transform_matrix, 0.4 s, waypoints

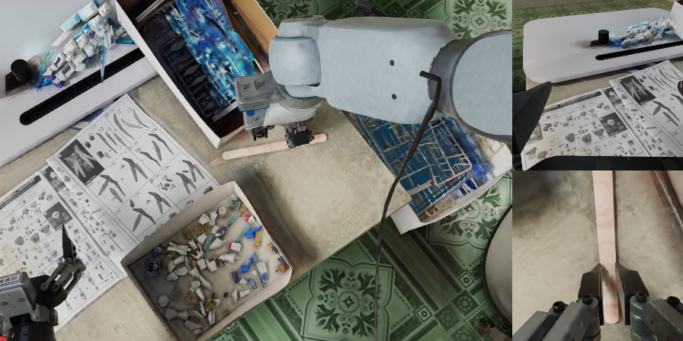R 561 -230 255, 1 0 -100, 97 -23 1, 13. L 540 197 384, 95 -16 -26, -16 -99 2, 101. Camera 220 -14 1245, 30 -13 -94, -40 -92 0
right matrix: 0.230 0.973 0.011 0.561 0.973 -0.230 0.000 -0.230 0.002 0.011 -1.000 0.255; gripper: 0.013
left matrix: 0.260 -0.162 0.952 0.540 -0.027 -0.987 -0.161 0.197 0.965 0.016 -0.260 0.384; gripper: 0.101

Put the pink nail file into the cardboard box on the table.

right matrix: 0.254 0.967 0.017 0.544 0.967 -0.254 0.008 -0.243 0.012 0.014 -1.000 0.341; gripper: 0.000
